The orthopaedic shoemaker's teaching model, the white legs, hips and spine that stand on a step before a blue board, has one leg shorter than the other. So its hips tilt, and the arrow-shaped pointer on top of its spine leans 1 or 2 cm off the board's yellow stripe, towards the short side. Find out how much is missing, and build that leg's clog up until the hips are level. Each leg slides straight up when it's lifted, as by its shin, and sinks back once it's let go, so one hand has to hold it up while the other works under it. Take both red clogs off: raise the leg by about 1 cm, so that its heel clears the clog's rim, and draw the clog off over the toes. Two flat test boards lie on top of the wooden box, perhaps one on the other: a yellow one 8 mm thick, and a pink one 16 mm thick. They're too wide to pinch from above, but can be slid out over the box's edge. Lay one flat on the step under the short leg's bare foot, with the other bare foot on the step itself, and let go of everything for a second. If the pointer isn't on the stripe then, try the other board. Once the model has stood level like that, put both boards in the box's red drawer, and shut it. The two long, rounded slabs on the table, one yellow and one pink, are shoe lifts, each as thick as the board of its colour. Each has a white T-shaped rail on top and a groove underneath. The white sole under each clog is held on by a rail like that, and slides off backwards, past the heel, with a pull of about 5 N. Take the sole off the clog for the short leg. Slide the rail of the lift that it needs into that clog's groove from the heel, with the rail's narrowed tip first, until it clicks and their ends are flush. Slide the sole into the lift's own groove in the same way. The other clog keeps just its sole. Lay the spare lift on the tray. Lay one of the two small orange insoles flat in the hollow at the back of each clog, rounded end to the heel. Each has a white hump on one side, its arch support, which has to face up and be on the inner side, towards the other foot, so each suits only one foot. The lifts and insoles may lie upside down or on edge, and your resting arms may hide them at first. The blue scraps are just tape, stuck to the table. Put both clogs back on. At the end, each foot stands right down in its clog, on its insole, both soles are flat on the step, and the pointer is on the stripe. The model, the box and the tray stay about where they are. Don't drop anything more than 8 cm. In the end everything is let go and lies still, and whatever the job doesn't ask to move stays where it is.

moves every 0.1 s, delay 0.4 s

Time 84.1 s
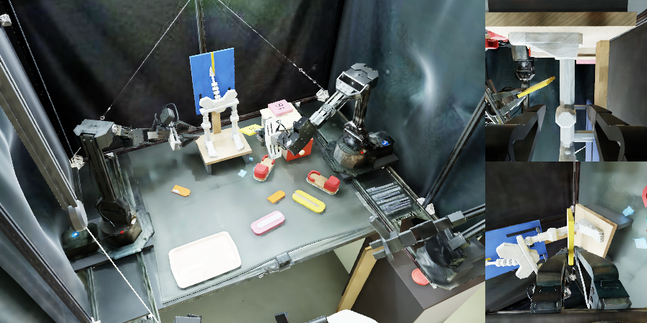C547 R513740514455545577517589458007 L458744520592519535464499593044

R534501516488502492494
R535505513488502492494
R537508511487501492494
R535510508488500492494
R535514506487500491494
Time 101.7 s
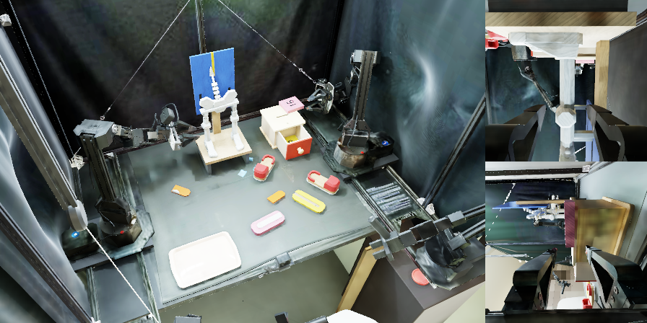C547 R569759579407501464501600501043 L458744520592519535464499593044

R492497499
R491497499
R494496500
R495496500
R495497500501499500500
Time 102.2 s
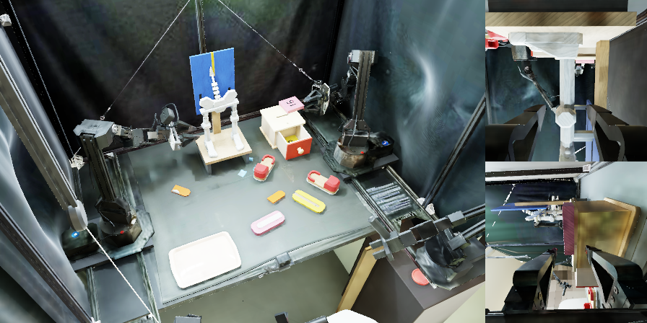C547 R565760578407501464501600499043 L458744520592519535464499593044

R496497500
R498497500
R500497501
R500497501
R500497501
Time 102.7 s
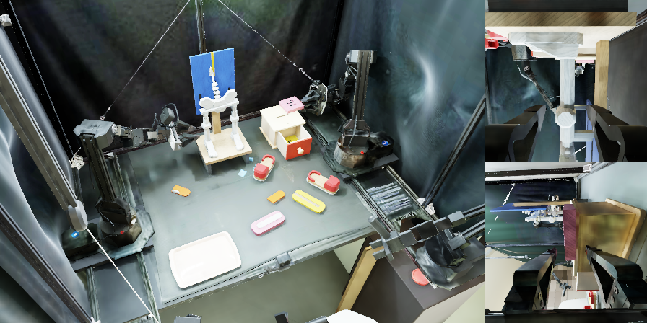C547 R562760577407501463501600500043 L458744520592519535464499593044

R500498501
R500497501501501499460
R500498501501500499460
R500499501501500499472
R501500500500500500485
R500500500500500500485
R501500500500500500485
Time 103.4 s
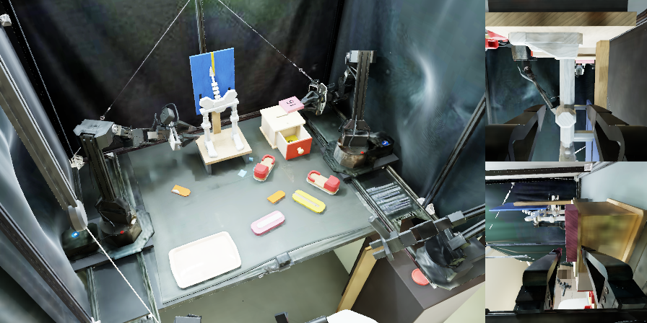C547 R562759577407501463501600500022 L458744520592519535464499593044

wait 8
R501497499
R503494497
R500486495499503499490
R498480494499505498490
R484480496498509494490
R471482497498512492490
R474489498498510494490
R470491498498510494490
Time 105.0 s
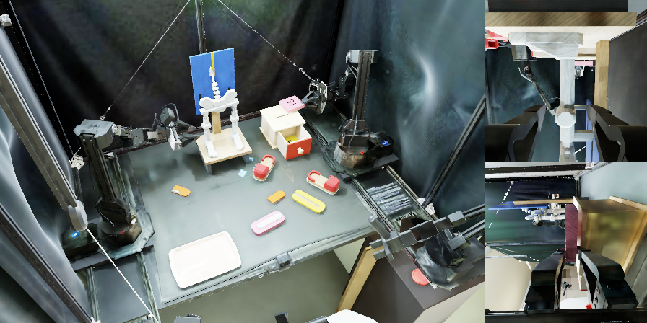C547 R562756575407502463503600500016 L458744520592519535464499593044

R466492500497513492490
R468493500498511493490
R467494497497512492490
R464494498496515491490
R472496498497512494490
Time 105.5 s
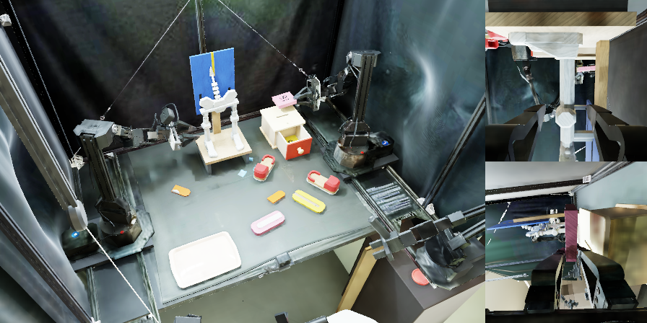C547 R551750574403512477514599495016 L458744520592519535464499593044

R471497496497513493490
R469497496496517492490
R466496491496518490490
R468496489496519490490
R474497488495520490490
